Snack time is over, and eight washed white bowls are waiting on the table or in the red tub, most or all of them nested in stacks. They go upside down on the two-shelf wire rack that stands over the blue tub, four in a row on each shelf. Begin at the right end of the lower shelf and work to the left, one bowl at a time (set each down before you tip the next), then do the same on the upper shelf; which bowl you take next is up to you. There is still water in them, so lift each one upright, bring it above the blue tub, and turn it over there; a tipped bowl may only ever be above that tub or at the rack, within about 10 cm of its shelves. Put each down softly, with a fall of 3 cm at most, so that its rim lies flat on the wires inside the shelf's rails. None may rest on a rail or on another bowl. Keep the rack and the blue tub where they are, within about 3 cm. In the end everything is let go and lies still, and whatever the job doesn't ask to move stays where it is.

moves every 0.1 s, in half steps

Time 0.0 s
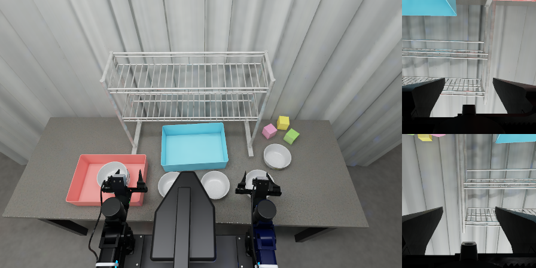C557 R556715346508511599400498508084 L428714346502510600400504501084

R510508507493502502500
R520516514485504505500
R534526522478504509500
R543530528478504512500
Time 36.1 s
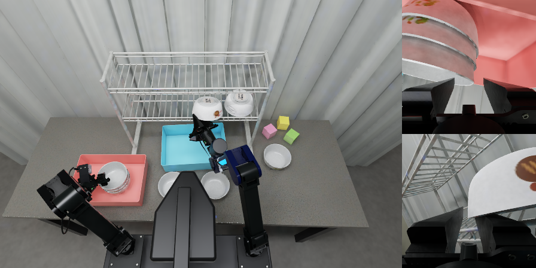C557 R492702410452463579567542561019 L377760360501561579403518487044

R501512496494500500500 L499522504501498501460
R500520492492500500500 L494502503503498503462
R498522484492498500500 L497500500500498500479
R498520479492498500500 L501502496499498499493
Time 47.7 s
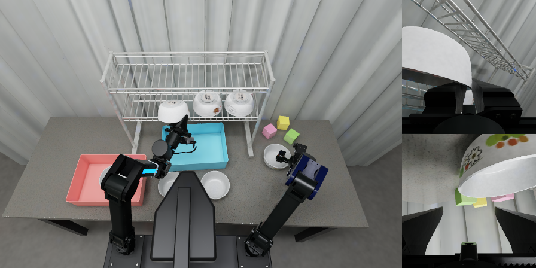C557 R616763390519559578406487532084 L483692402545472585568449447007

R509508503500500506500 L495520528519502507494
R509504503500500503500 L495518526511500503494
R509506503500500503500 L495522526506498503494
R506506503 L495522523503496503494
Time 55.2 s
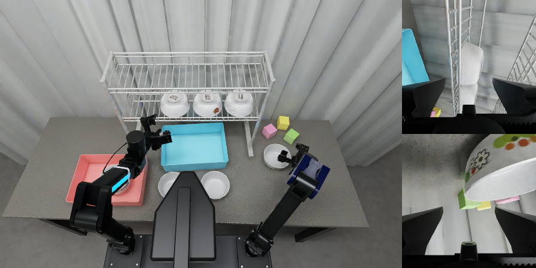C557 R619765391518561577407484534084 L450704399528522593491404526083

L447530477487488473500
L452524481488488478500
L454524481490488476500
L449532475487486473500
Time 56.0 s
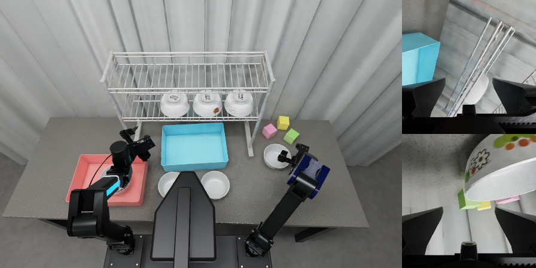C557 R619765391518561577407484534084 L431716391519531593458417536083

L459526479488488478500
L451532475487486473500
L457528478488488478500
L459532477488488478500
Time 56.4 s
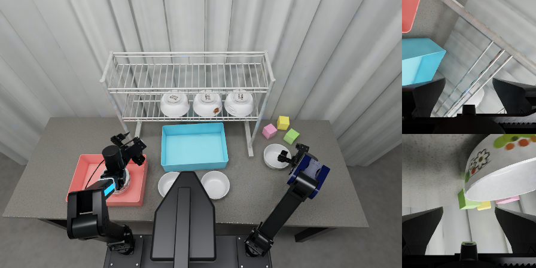C557 R619765391518561577407484534084 L423722387516535592443427538083

L453536474487488473500
L460530478488488478500
L460530478488488478500
L453536474487486473500
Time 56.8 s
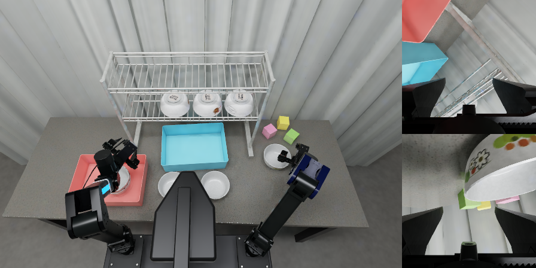C557 R619765391518561577407484534084 L414728383514540591429440537083

L460532478488488478500
L464532477488490478500
L456536474487488473500
L463530478490488479500
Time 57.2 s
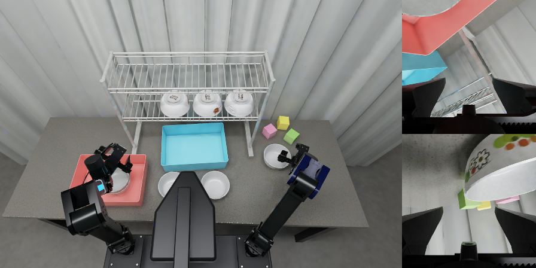C557 R619765391518561577407484534084 L405734378512546588418455535083

L466530478491488478500
L457536475490486473500
L463528478490488479500
L466528478490490479500
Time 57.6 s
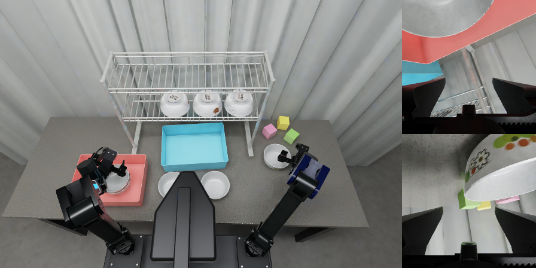C557 R619765391518561577407484534084 L398740374511550586409470529083

L457534475490488473500
L466530478490488479500
L469530478491488478500
L460534475490486473500
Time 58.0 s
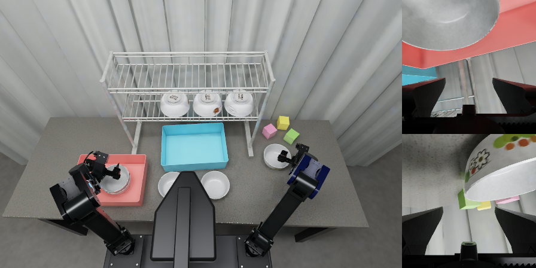C557 R619765391518561577407484534084 L390747370511554583403486522083

L467530477491488478500
L473528479493490479500
L473528479493490479500
L467530477491488478500
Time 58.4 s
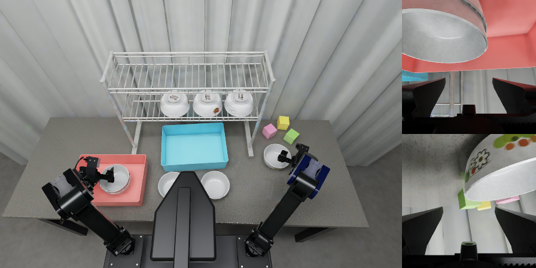C557 R619765391518561577407484534084 L383753366511558581401501513083

L484516485494494486500
L490512487497496489500
L488514489497496489500
L486516486497494489500
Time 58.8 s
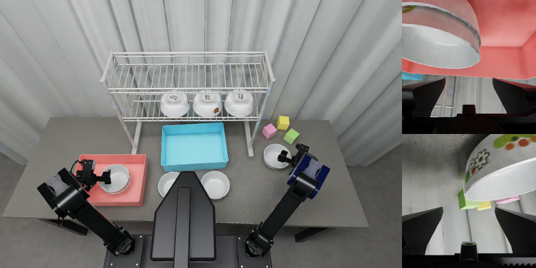C557 R619765391518561577407484534084 L379756364512559580401509508083

L490512487497496492500
L493510490497498492500
L494510492498498493500
L494510492498498493500
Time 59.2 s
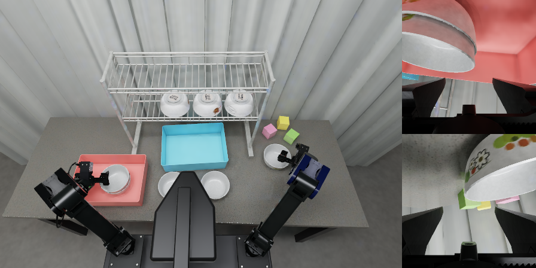C557 R619765391518561577407484534084 L377758363512561579401514505083

L494508492498498493500
L496506493498498493500
L500504494
L503500497
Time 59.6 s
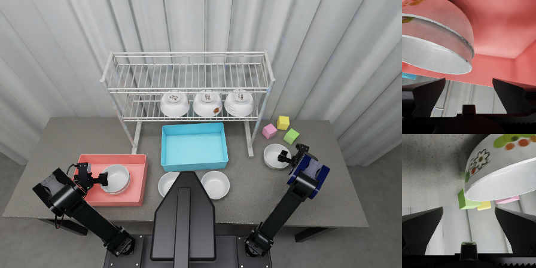C557 R619765391518561577407484534084 L376759362513561578402517502083

L504500499
L503500497
hold
hold
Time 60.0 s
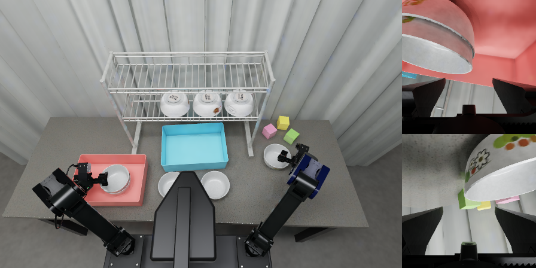C557 R619765391518561577407484534084 L376759362513561578402518503083

hold
hold
L506530503501500501460
L509560506500500500460
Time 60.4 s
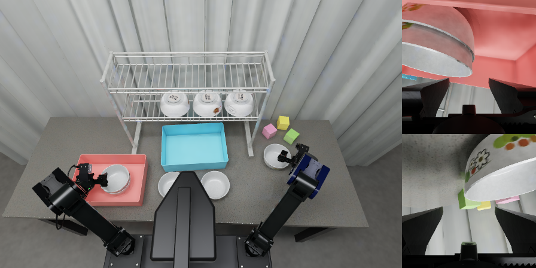C557 R619765391518561577407484534084 L377763362514561578402518504060

L507552507500500500460
L499518507501498504460
L494500506501498504463
L494500503500498503479
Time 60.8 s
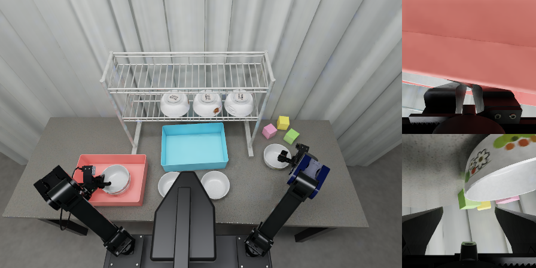C557 R619765391518561577407484534084 L378767362514560579402517504007

L499502501499498501494
L499500501500500500494
L499498501500500500494
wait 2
L499476501
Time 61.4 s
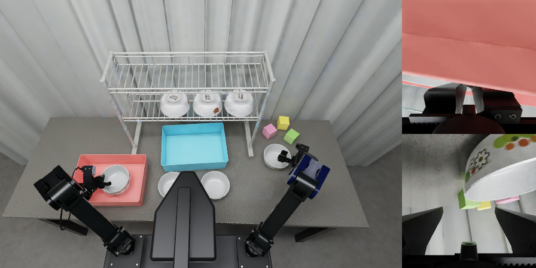C557 R619765391518561577407484534084 L378767362513561578402517503007

L499454501
L519424515
L540410525
L563412536497502497494
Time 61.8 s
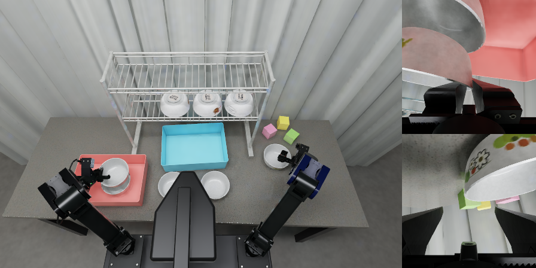C557 R619765391518561577407484534084 L382751366513560579401515505007

L574424538496502496494
L577432538494500494494
L577432541
L579432543
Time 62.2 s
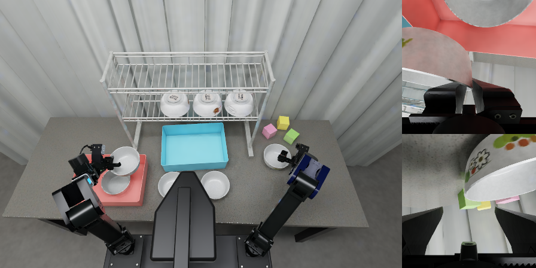C557 R619765391518561577407484534084 L398737374516561577402516508007

L579432543
L580434541499496499494
L580434541
L581434540500496500494
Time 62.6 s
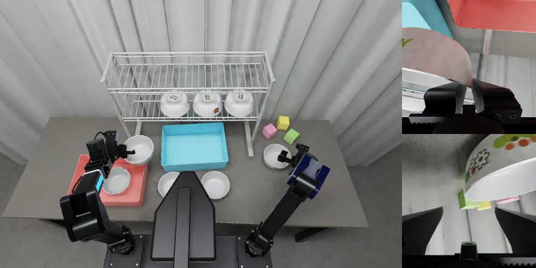C557 R619765391518561577407484534084 L416725382517562577402517508007

L581434540
L574440536503496500494
L566446530503496500494
L533466518503494500494
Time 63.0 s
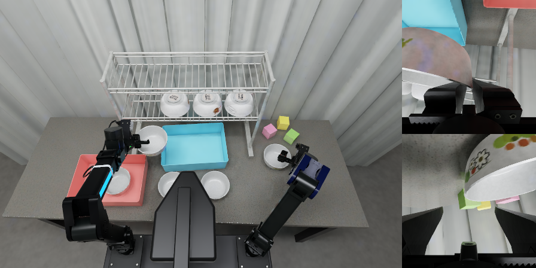C557 R619765391518561577407484534084 L431715388518562577402517509007

L506482508503494500494
L490492504503494503494
L494490506
L494490506
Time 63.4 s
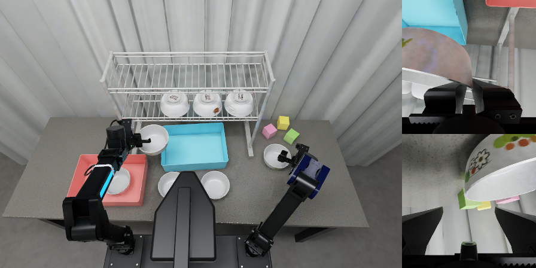C557 R619765391518561577407484534084 L431715388516562577402517507007

L497490506
L497490506
L499492504
L499496501
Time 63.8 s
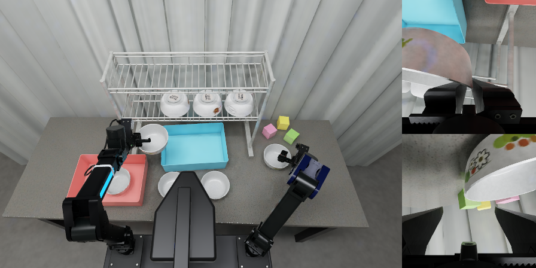C557 R619765391518561577407484534084 L431714388515561578402516507007

L499496501
hold
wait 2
L524484509
L550468518
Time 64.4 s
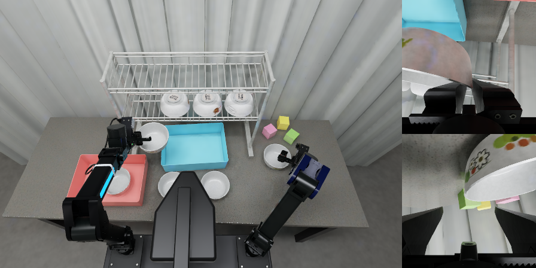C557 R619765391518561577407484534084 L433712390515560578401515507007

L580454524503500500494
L592450525
L580458521500498503494
L563466516500496503494
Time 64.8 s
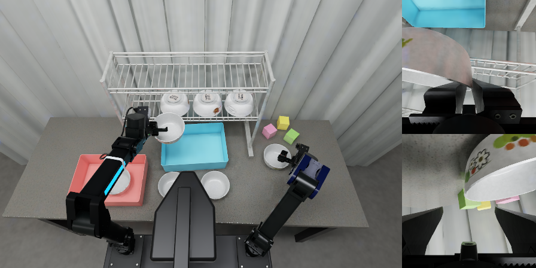C557 R619765391518561577407484534084 L451701395516558580402515509007

L554474513
L536484509499496501494
L537482508500496503494
L545478511501496504494
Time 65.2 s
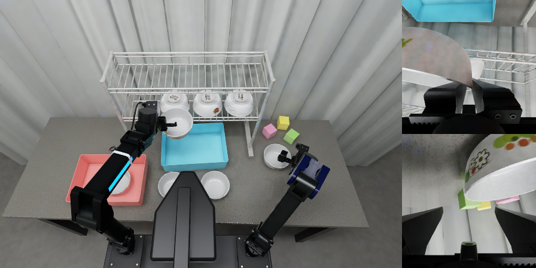C557 R619765391518561577407484534084 L459696398514557581401513508007

L560470513504498504494
L541480509
L536482509501496504494
L544478512501494504494
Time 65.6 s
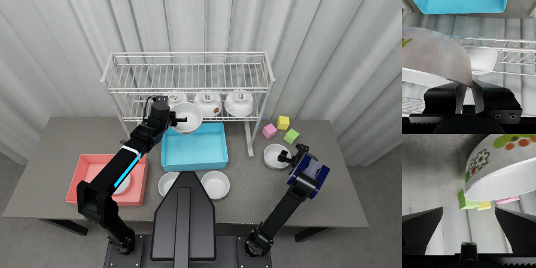C557 R619765391518561577407484534084 L469690400513555583401512508007

L561470512504496504494
L541482506
L537484508501496504494
L543480511503494506494
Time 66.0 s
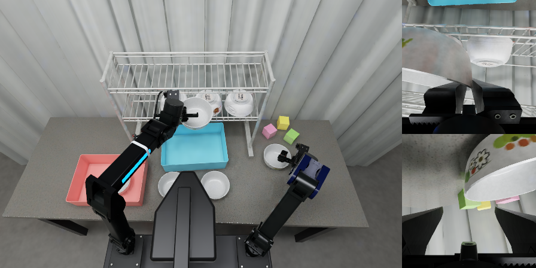C557 R619765391518561577407484534084 L480684402512552585401510507007

L534486505
L513500498503520537494
L492508503508538572494
L492508503512554600494
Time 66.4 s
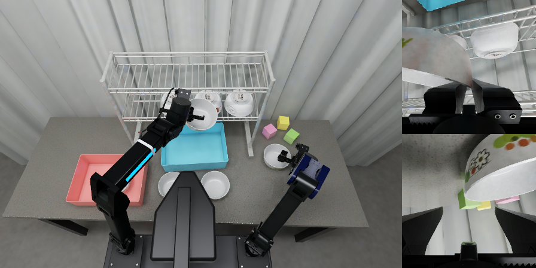C557 R619765391518561577407484534084 L483683402512551585404484524007

L494506503513562610494
L496506501513564616494
L496504501513566616494
L497506500513566616494
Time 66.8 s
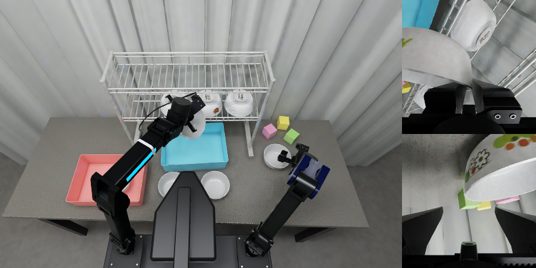C557 R619765391518561577407484534084 L482682403512552585453428551007

L497506500513568616494
L497506500513568616494
L499508499513568616494
L499508499513564610494
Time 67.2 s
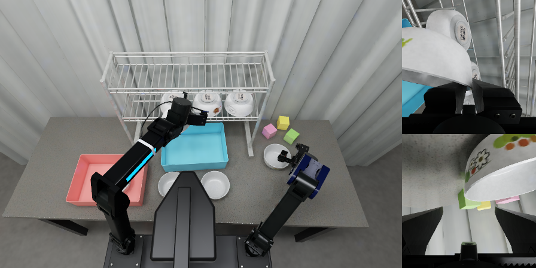C557 R619765391518561577407484534084 L482682403512552584532418547007

L500506500512560603494
L504502493518542568494
L507500484523530534494
L511496480531524514494
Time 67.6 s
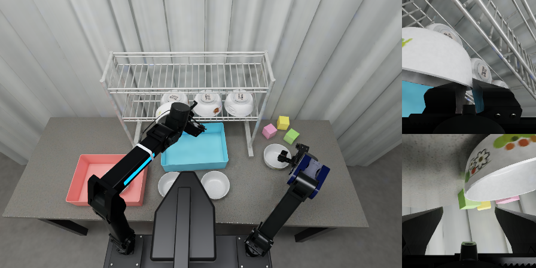C557 R619765391518561577407484534084 L482682401515547587569432525007

L515490479535524506494
L518490478538524506494
L518492478540524505494
L517494480540524505494
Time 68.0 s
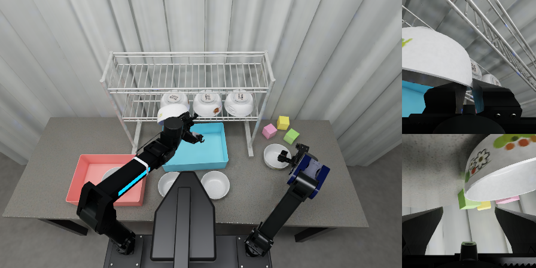C557 R619765391518561577407484534084 L485683397528527592572431498007

L514494480540522505494
L512494481543520505494
L511498483543518505494
L510502481543518505494
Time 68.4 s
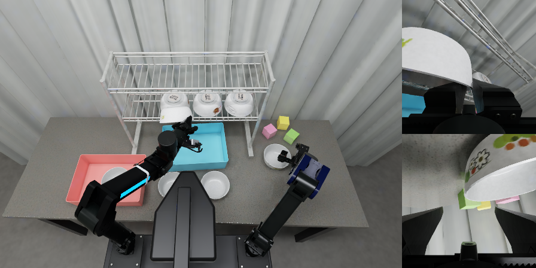C557 R619765391518561577407484534084 L488684393540505592571435473007

L510508479544516506494
L500512480545514505494
L491512480545512505494
L460510489540504505494
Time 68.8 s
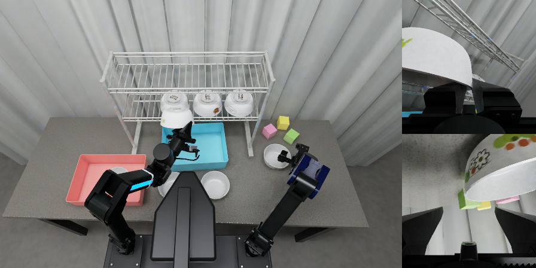C557 R619765391518561577407484534084 L487688390548484586569446452007

L438508498534500505494
L432506504527498504494
L434506508518498504494
L437508511511498505494
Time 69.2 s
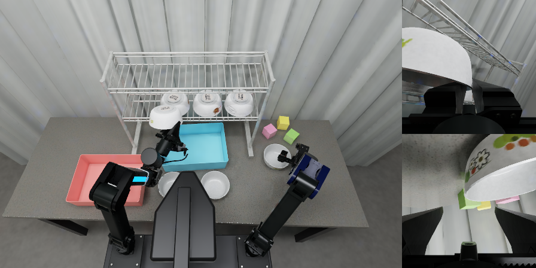C557 R619765391518561577407484534084 L474689391547471584570455445007

L430510515507496504494
L458510509
L458512515
L448514525500500503494
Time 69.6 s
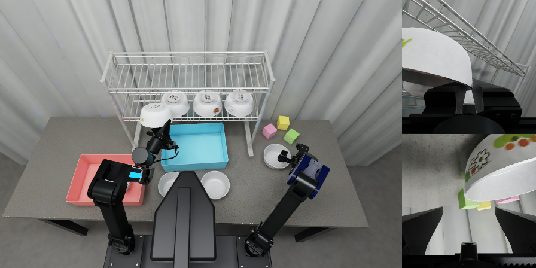C557 R619765391518561577407484534084 L464691395546470583572458445007

L431514534499496501494
L458510521
L464512523499498501494
L457516533
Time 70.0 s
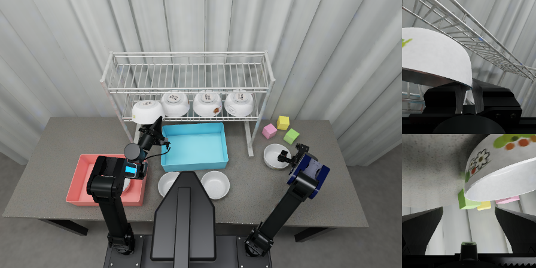C557 R619765391518561577407484534084 L454692400545470584573458446007

L443518539497496500494
L459516528
L478518523
L486522526499500501494
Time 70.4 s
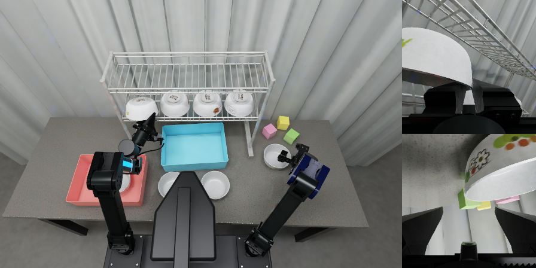C557 R619765391518561577407484534084 L447694406543470585573457447007

L485524524
L486522520
L488518516
L489516514497498500494
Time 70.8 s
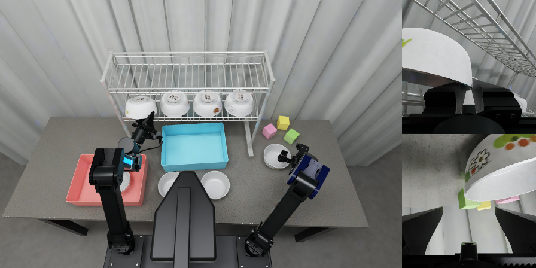C557 R619765391518561577407484534084 L445697410543470585574457447007

L490514513
L490516513
L490518513
L490518510
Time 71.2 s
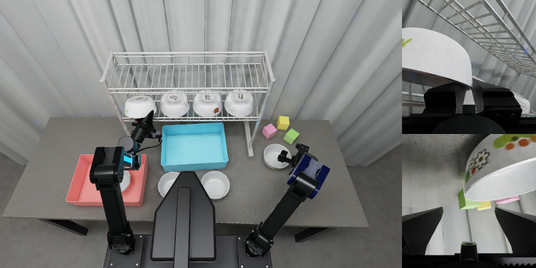C557 R619765391518561577407484534084 L444698412543470585574457448007

L494514506
L494510503
L496508501
L499510501
L497510500
L496510501
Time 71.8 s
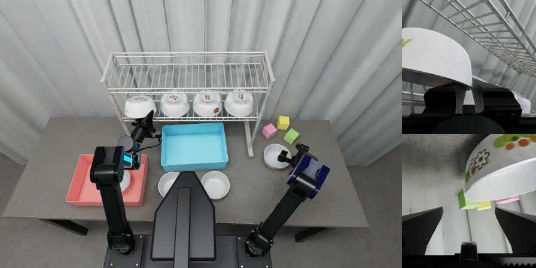C557 R619765391518561577407484534084 L443698413543470585574457448007

L497508500
L499506501
L499504501
hold
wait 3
